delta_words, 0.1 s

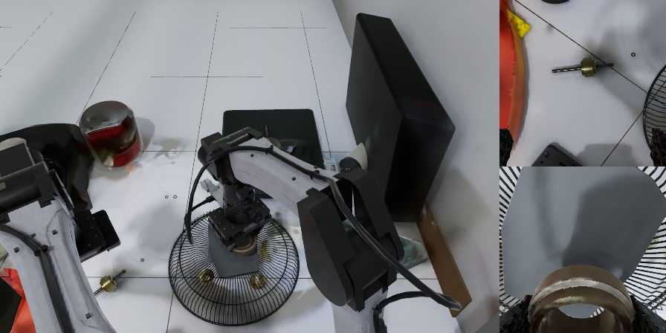R -18 649 424, 1 100 -1, 82 0 57, 60. L -286 548 320, -15 95 26, 83 -2 55, 93. Camera 745, 0 72 70, 100 0 0

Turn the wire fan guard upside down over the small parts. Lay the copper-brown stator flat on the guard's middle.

R close 11 L right 4 down 4 near 8 tipnear 3 tipright 1 open 1
